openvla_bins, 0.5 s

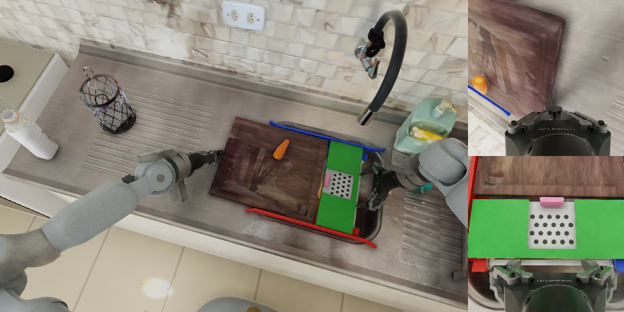R 379 106 944, -30 31 90, 28 -88 39, 102. L -41 -13 988, 53 -21 82, -84 6 55, 0. Camera 1025, 0 -41 -91

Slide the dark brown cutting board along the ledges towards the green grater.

128 128 128 128 128 128 255 131 129 128 128 128 128 0
